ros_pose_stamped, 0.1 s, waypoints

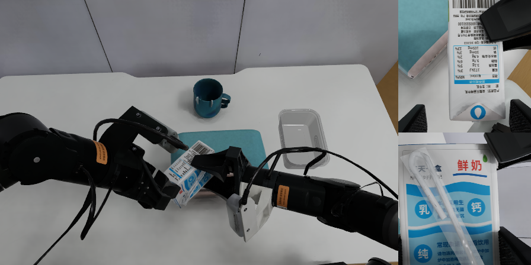R 202 -50 235, 39 87 -31, 24 23 94, 60. L 182 26 263, 10 -53 -84, -70 -64 32, 60. Camera 11 -30 720, 49 -3 -87, -6 -100 0
right_pose: {position: {x: 0.2021, y: -0.0502, z: 0.2347}, orientation: {x: 0.219, y: 0.778, z: 0.582, w: 0.087}}
right_gripper: {position: 0.0603}
left_pose: {position: {x: 0.1823, y: 0.0257, z: 0.2626}, orientation: {x: 0.894, y: -0.350, z: 0.149, w: 0.239}}
left_gripper: {position: 0.0596}

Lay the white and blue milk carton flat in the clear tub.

right_pose: {position: {x: 0.2591, y: -0.1067, z: 0.2376}, orientation: {x: 0.417, y: 0.707, z: 0.564, w: 0.093}}
right_gripper: {position: 0.0502}
left_pose: {position: {x: 0.1807, y: 0.0360, z: 0.2808}, orientation: {x: 0.896, y: -0.348, z: 0.147, w: 0.235}}
left_gripper: {position: 0.0602}
